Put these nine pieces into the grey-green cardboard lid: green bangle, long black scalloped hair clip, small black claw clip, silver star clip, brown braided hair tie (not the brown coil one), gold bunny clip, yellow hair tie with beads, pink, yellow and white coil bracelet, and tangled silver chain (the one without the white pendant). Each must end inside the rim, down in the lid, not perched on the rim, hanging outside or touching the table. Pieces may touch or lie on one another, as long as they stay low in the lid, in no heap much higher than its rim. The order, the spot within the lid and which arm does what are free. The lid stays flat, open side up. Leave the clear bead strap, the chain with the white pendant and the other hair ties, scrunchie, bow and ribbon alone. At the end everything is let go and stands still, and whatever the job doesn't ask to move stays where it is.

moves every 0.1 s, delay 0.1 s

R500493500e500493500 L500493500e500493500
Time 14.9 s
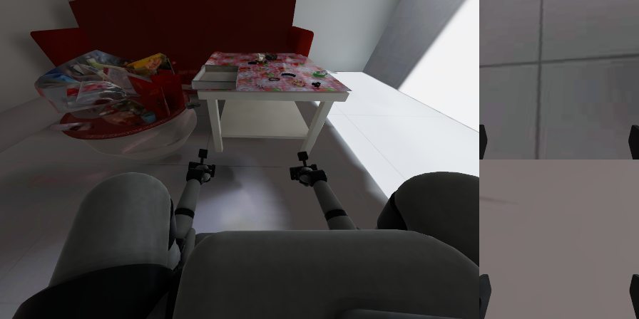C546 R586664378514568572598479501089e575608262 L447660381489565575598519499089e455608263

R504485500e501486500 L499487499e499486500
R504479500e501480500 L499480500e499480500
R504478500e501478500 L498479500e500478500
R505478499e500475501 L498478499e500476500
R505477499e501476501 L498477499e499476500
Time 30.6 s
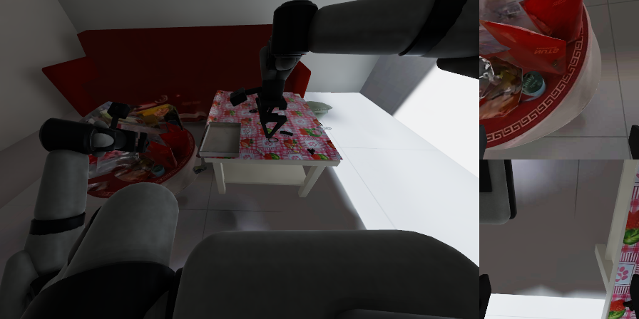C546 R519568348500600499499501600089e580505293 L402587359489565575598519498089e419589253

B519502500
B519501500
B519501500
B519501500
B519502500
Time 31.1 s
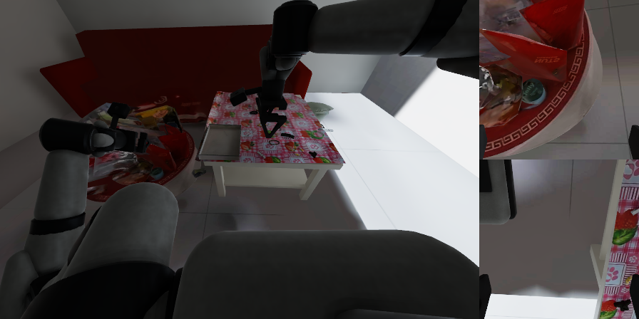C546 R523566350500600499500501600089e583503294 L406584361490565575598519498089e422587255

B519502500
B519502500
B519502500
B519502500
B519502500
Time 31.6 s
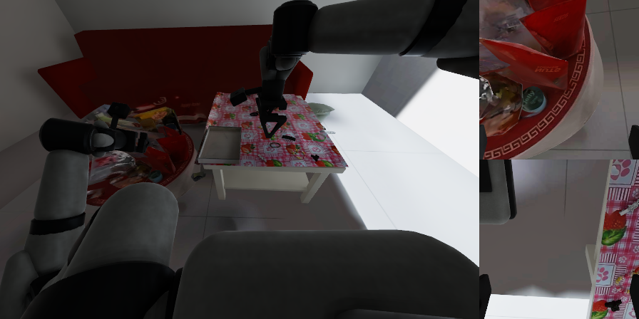C545 R521562346500600499499501600089e582499290 L404580355489565575598519498089e421583250

B519502500
B519502500
B519502500
B519502500
B519502500
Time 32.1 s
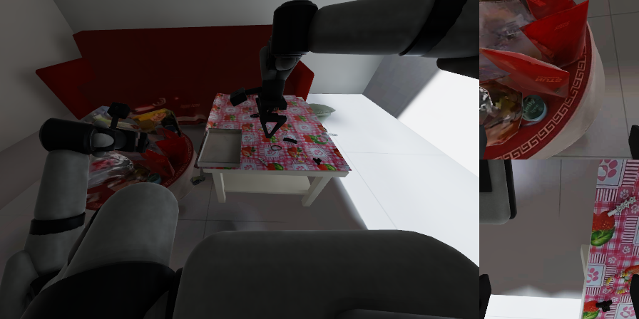C546 R518565345500600499499501600089e579502289 L401583354489565575598519499089e418586249

B519502500
B519502500
B519502500
B519502500
B519502500
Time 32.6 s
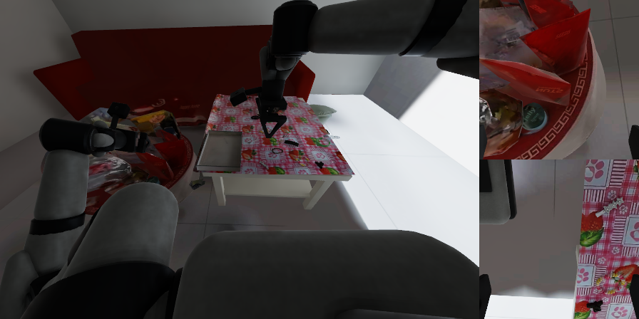C546 R520563346500600499500501600089e580501290 L403582356489565575598519498089e419584251

B519502500
B519502500
B519502500
B519501500
B519501500
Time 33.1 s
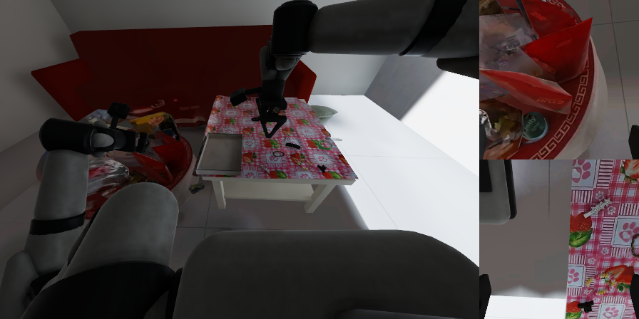C546 R521566343500600499499501600089e583503288 L404584352489565575598519499089e422587247

B519501500
B519502500
B519502500
B519502500
B519502500
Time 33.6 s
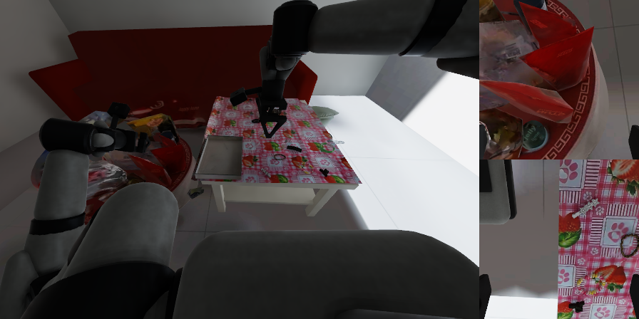C546 R519564345500600499499501600089e579501289 L401582355489565575598519498089e418584250

B519502500
B519502500
B519502500
B519502500
B519502500
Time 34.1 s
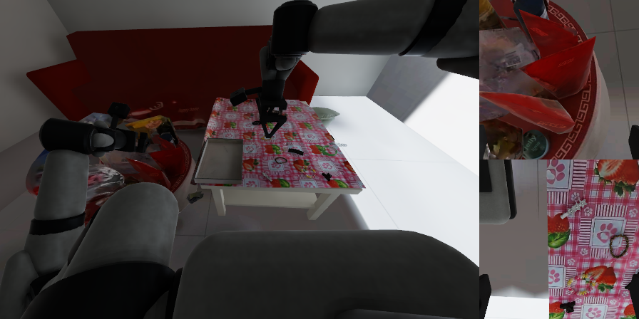C546 R521564347500600499499501600089e581501292 L403582357489565575598519498089e421585252

B519502500
B519502500
B519502500
B519502500
B519502500
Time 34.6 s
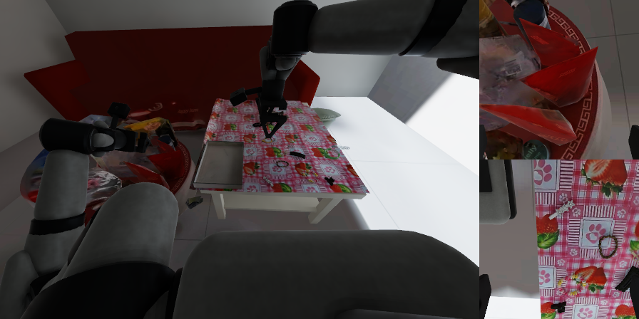C546 R523565347500600499499501600089e584502291 L406584356489565575598519499089e423586251

B519502500
B519502500
B519502500
B519502500
B519501500
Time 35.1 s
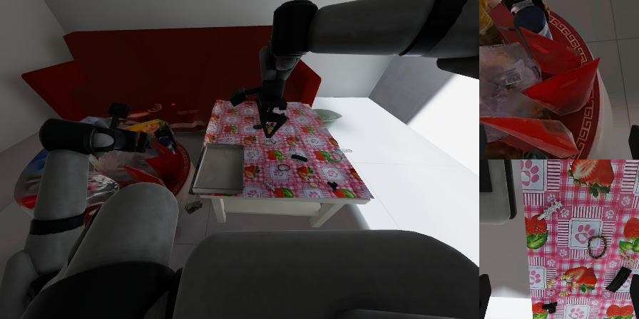C546 R518567345500600499499501600089e579504289 L401586354489565575598519499089e419588249

B519501500
B519501500
B519502500
B519502500
B519502500
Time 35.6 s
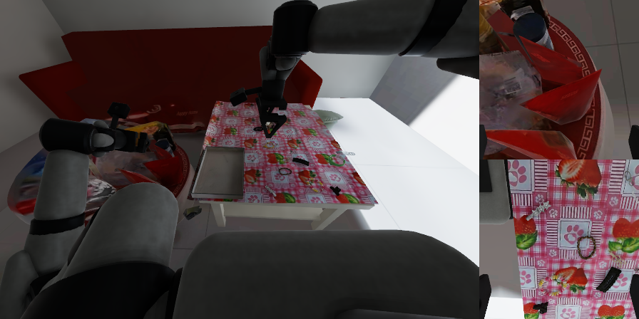C546 R523562343500600499499501600089e584499288 L406580353489565575598519498089e423583248

B519502500
B519502500
B519502500
B519502500
B519502500
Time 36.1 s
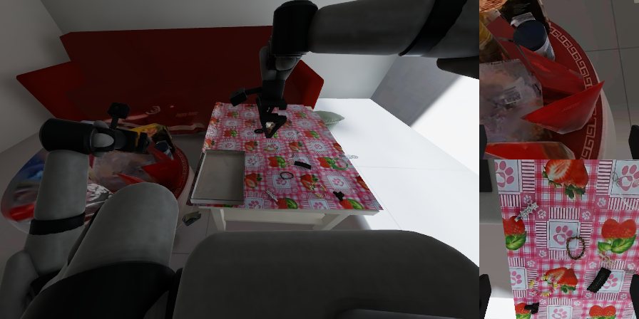C545 R520562345500600499499501600089e580500289 L403581355489565575598519498089e420583250

B519502500
B519502500
B519502500
B519502500
B519502500
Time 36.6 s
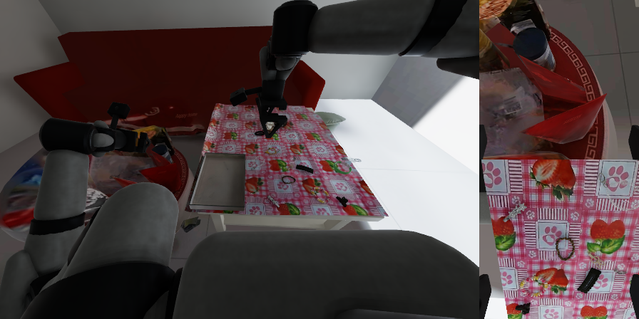C546 R519563348500600499499501600089e580500292 L402582358489565575598519498089e419584253

B519502500
B519502500
B519502500
B519502500
B514501500
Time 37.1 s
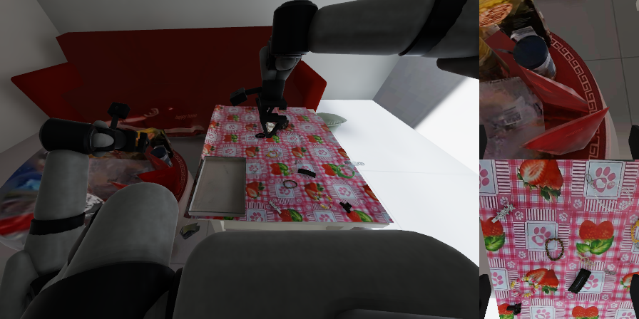C546 R523561347500600499500501600089e584498290 L406579357489565575598519498089e423581251

B509501500
hold
hold
hold
hold
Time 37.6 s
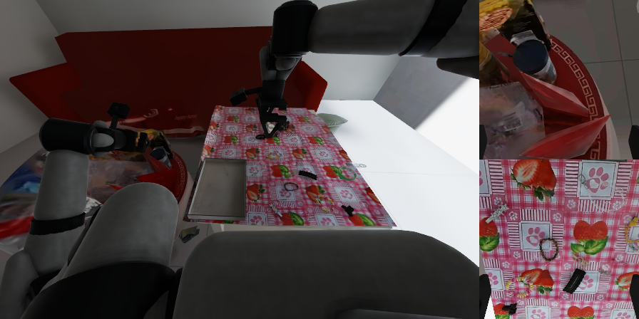C546 R521567349500600499499501600089e582504293 L404585359489565575598519498089e421587254

R501499500500500500478
R502501500500500500478
R506508499500500500489
R510514499
R519527498
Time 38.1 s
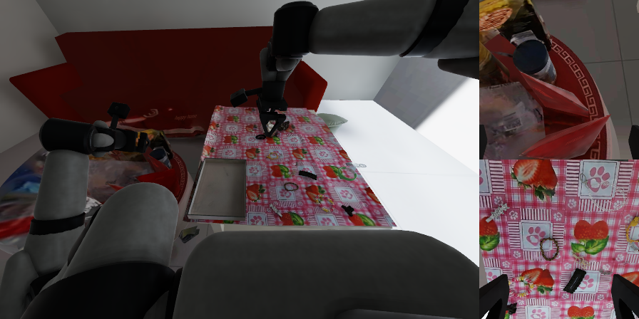C546 R522568348500600499499501600066e583505293 L404585359489565575598519498089e421587254

R526537497
R533548495
R537554495
R540559494
R541561493
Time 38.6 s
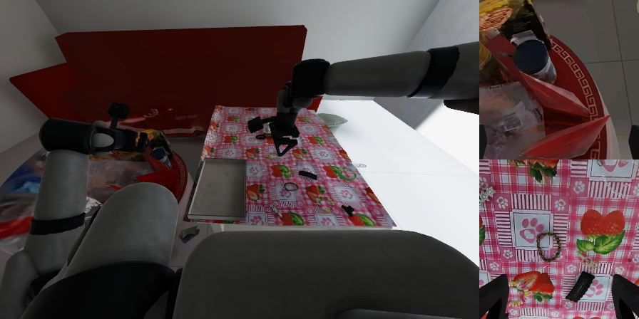C546 R536589347500600499498501600066e593514291 L404585359489565575598519498089e421587254

R540559493
R539558492
R534550494
R532544495
R523530498
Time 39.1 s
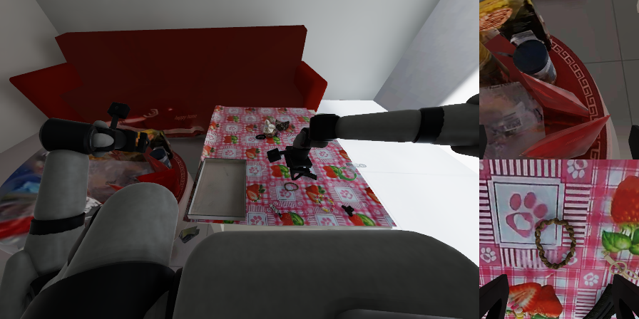C546 R553617343499600499498501600066e602525287 L404585359489565575598519498089e421587254

R517521498
R509511500
R505505501
R503502501
R502500501
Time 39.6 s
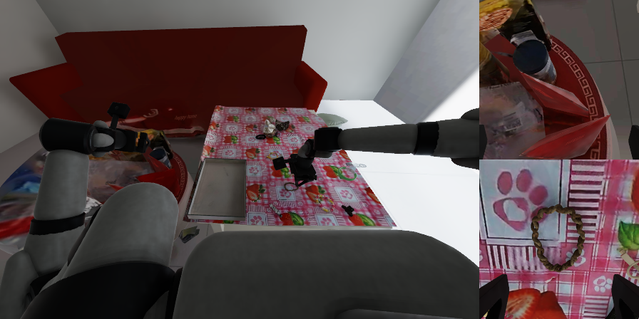C546 R558625342499600498499502600066e604529286 L404585359489565575598519498089e421587254

R502500501
R502500501
R503500501
R503500501
R502500501
R502499501
R502499501
hold
R501499501
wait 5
R500502500500501499500
R499505500
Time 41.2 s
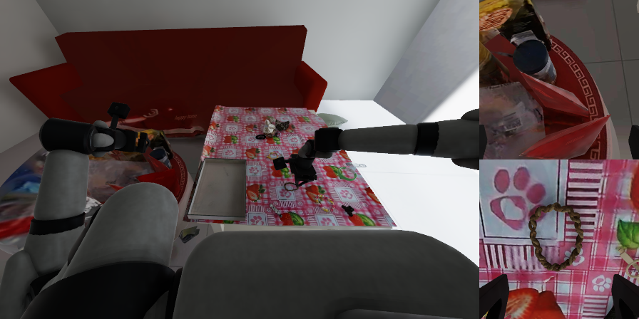C546 R559626343499600499499501600066e604529286 L404585359489565575598519498089e421587254

R499506499
R496506498
R497506499
R497506499
R497506499
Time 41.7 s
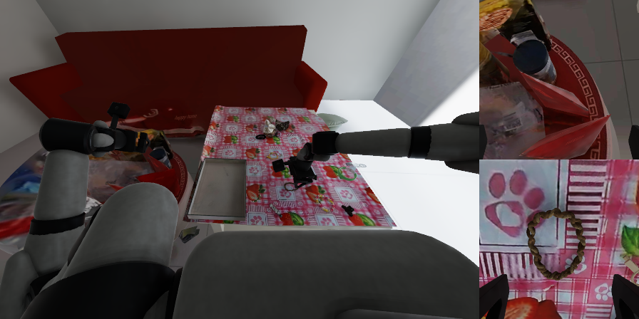C546 R558629343500600499499501600066e604531287 L404585359489565575598519498089e421587254

R497506499
R498506499
R498506499
R498506500
R498505499
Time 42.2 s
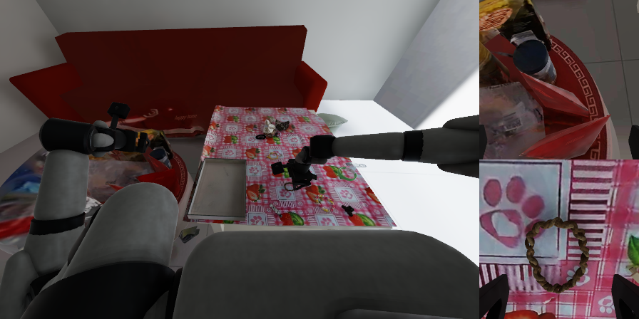C546 R558632342500600499500501600066e603533288 L404585359489565575598519498089e421587254

R498506500
R498506500
R498506499
R498505500
R498506500
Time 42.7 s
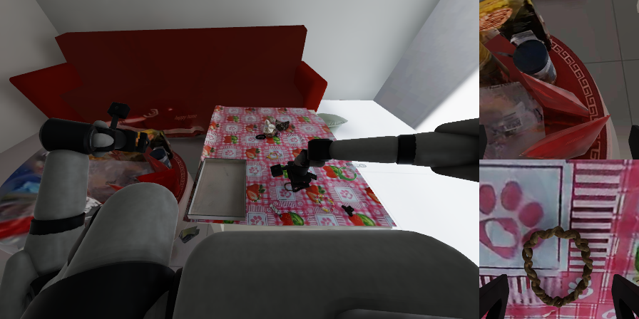C546 R558635342500600499500501600066e603535289 L404585359489565575598519498089e421587254

R498506500
R497506500
R498506500
R497505500
R500500500
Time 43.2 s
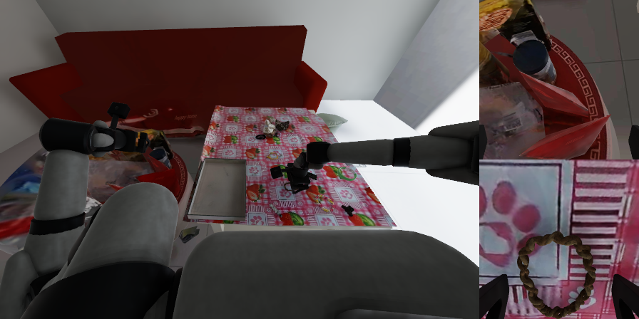C546 R558638342501600499500501600066e603537289 L404585359489565575598519498089e421587254

R500500500
R500499499
hold
R498500499500500500494
R498500499500500500494
R498500499500500500489
R499500498499500500489
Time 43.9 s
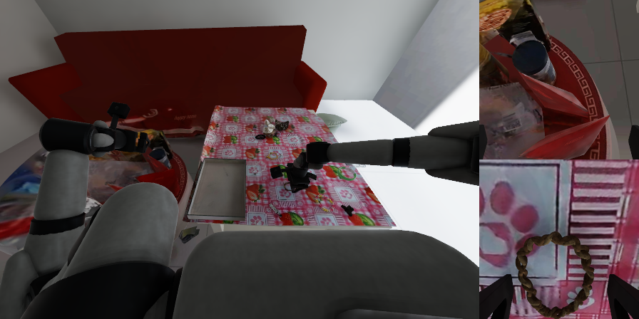C546 R558638343500600500500500600059e603537289 L404585359489565575598519498089e421587254

R499499498499500500489
R499500498499500500489
R499499498499500500489
R499499498499500500489
R499499498499500500489
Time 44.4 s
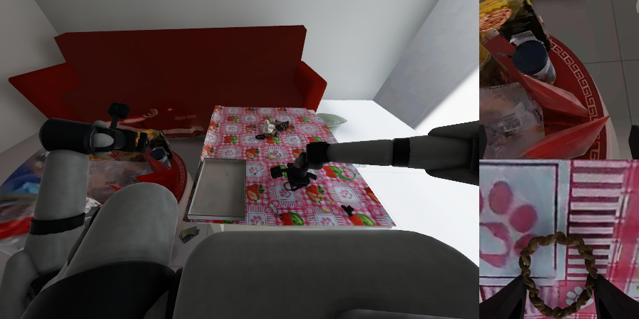C546 R558638343500600500500500600042e603537289 L404585359489565575598519498089e421587254

R499499499499500500489
R499499499500500500489
R499499499500500500494
R499499498499500500494
R498485498499500500494
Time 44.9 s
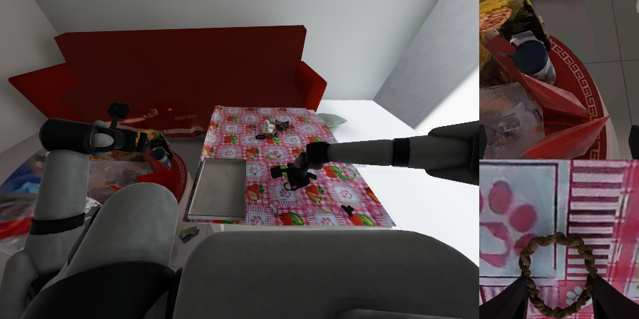C546 R558638343501600500500500600040e603537289 L404585359489565575598519498089e421587254

R498469498499500500505
R499459498
R501457502
R500474501
R499488500
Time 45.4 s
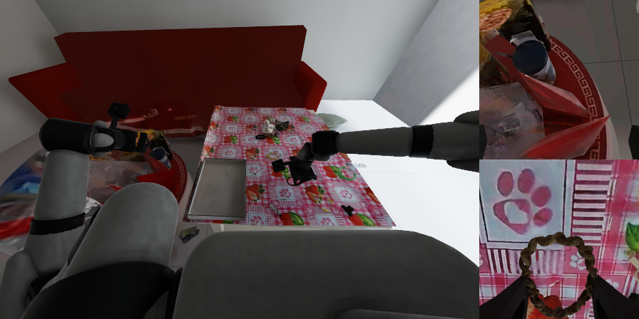C546 R558626342501600500499500600040e604530287 L404585359489565575598519498089e421587254

R498496498
R498498497
R498498497
R498498497
R498498497
R498498497
R499498497
R499498498
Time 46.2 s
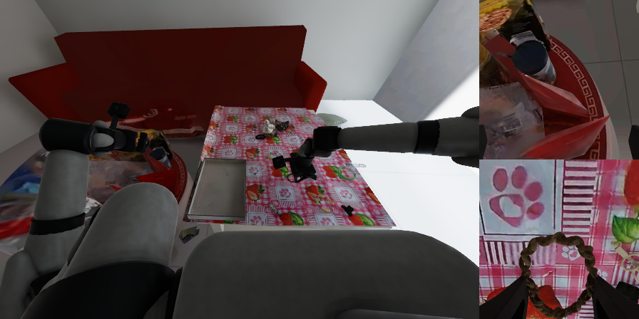C546 R558624343501600500500500600040e604528286 L404585359489565575598519498089e421587254

R499498499
R499498499
R499498499
R499499499
R499499499
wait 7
R499499500
R497498500500499500500
R490498502500497500500
R483498505500495501500
R468497510500492501500
R460497514501490500500
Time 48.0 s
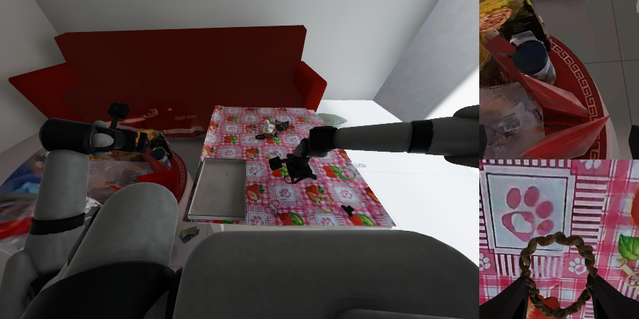C546 R553624342500600497496503600040e601529289 L404585359489565575598519498089e421587254

R444495518502486500500
R437493519501484500500
R430492522501483501500
R427492523502482501500
R425493521501482501500
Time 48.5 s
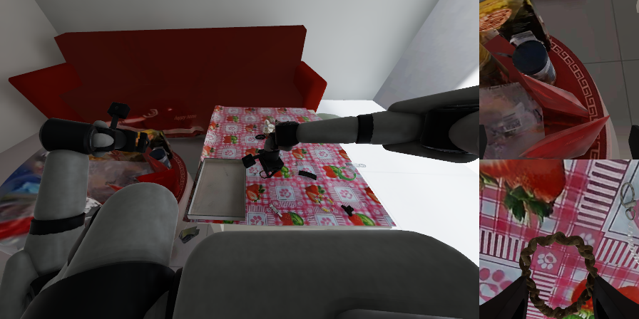C546 R526623350501600498473502596040e586534302 L404585359489565575598519498089e421587254

R424493519501482501500
R424492520501482501500
R424493518501483501500
R428499517501486501500
R431508514500489501500
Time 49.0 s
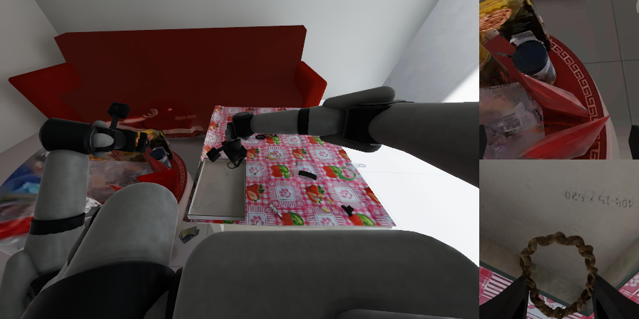C546 R491619361501600500447500585040e560539311 L404585359489565575598519498089e421587254

R453526506499493501500
R471536501499495501500
R489535498
R499526501
R499513501501499501514
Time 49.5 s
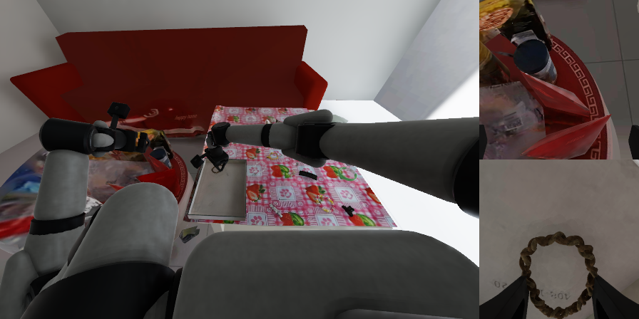C546 R475632364500600498440502580040e541548311 L404585359489565575598519498089e421587254

R498506502502499501514
R498502502502499500510
R499500502
R499499502
R500500502
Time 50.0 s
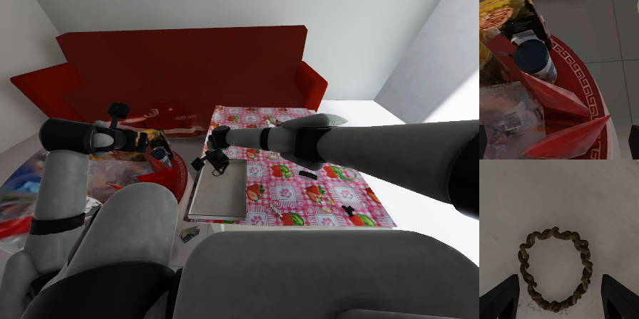C546 R475635364500600498440501580052e540550311 L404585359489565575598519498089e421587254

hold
R500499502
R501499503
R500500502
R500500502
R500500502
R501499503
R501499503
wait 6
R500498500
R500496500
R500488500
R499481499
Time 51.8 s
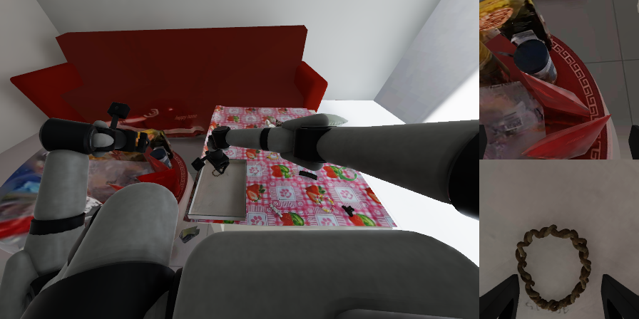C546 R475634364500600500439500579052e541549311 L404585359489565575598519498089e421587254

R505467500500497500494
R514458501500496499494
R539464507501494498489
R559476510501492498491
R577491512501491497495
